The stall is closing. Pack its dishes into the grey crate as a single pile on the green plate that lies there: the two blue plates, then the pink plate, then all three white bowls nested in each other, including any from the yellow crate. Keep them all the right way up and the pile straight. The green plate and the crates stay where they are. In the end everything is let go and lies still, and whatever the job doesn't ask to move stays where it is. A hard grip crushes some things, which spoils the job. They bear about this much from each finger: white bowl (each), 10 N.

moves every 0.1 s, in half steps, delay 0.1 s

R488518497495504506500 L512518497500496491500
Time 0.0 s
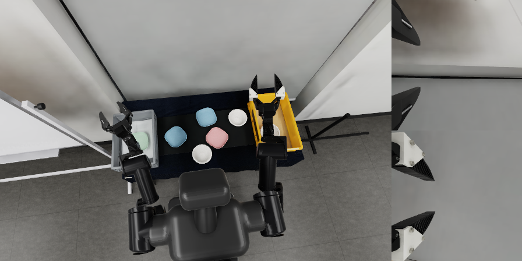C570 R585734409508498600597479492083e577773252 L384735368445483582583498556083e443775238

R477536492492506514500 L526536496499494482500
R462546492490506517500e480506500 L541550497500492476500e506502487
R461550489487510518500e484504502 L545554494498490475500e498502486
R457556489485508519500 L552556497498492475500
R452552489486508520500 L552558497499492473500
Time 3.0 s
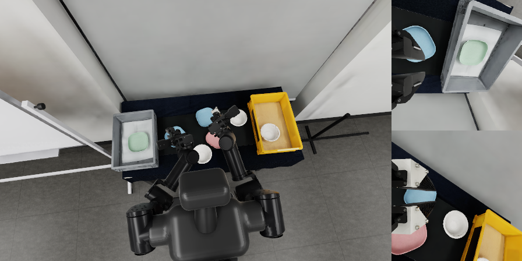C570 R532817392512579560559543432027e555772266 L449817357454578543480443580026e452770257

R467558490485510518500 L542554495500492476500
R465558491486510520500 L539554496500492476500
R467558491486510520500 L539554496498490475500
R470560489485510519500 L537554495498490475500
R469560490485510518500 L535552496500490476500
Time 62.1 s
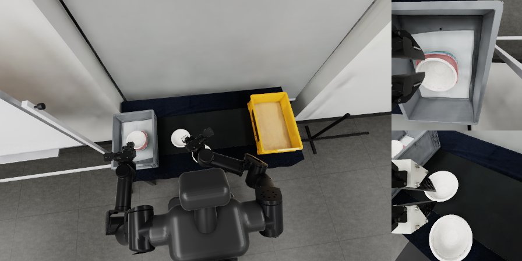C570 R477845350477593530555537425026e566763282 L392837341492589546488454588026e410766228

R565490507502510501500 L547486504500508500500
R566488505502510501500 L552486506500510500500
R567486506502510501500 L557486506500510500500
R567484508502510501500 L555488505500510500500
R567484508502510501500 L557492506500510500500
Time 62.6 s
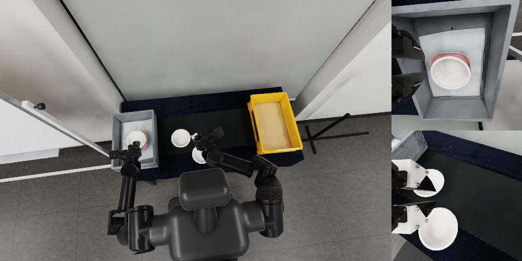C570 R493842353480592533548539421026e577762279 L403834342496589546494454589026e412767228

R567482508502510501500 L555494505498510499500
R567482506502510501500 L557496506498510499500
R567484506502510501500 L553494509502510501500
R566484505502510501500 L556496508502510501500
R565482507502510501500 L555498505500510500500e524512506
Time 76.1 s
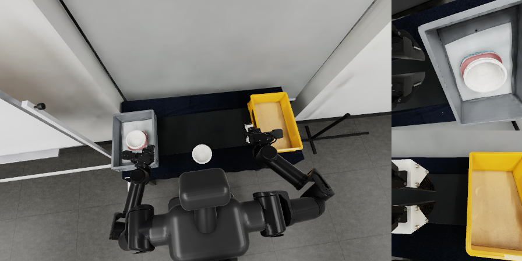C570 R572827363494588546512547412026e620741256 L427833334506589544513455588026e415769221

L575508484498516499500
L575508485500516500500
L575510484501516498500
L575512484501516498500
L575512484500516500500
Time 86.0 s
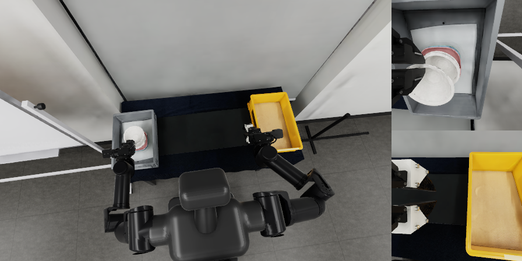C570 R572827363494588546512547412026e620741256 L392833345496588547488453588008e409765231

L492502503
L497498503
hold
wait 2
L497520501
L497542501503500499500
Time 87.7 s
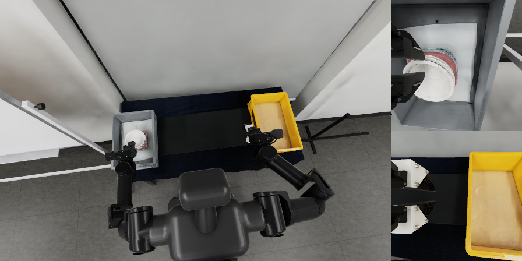C570 R572827363494588546512547412026e620741256 L390847346496588548486452586025e411767235

hold
hold
L502486490
L502468481
L502440472
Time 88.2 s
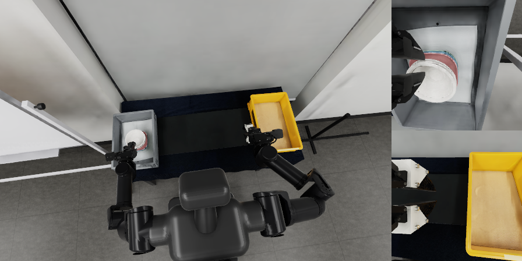C570 R572827363494588546512547412026e620741256 L391846344496588547487453587026e411767233

L500424465
L501418463e500498445
L502416461e504498447
L500422465
L501430470
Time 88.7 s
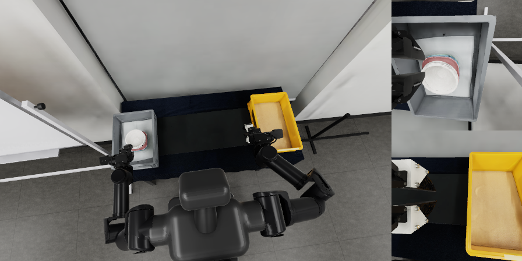C570 R572827363494588546512547412026e620741256 L392828335496588547487453587026e410766221

L498460484
L497484497
hold
L497496501
L499496502
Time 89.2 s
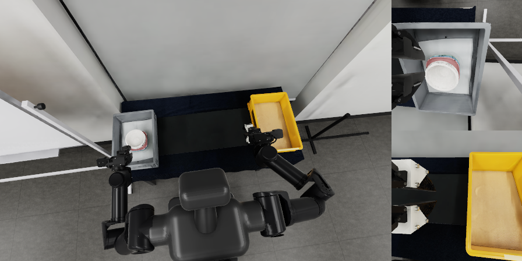C570 R572827363494588546512547412026e620741256 L392822332496588548487452587026e409765216

L499496502
hold
hold
hold
hold
hold
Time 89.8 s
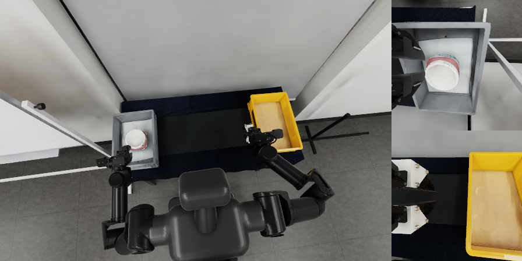C570 R572827363494588546512547412026e620741256 L392821332496588548487452587026e409765216

hold
hold
hold
hold
hold
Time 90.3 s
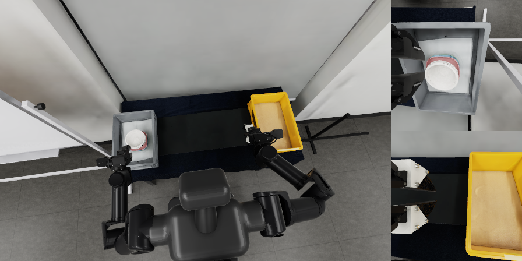C570 R572827363494588546512547412026e620741256 L392821332496588548487452587026e409765216

hold
hold
hold
hold
hold
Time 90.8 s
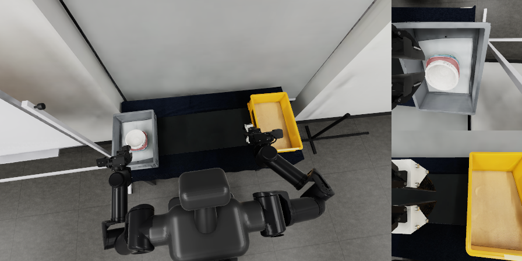C570 R572827363494588546512547412026e620741256 L392821332496588548487452587026e409765216

done
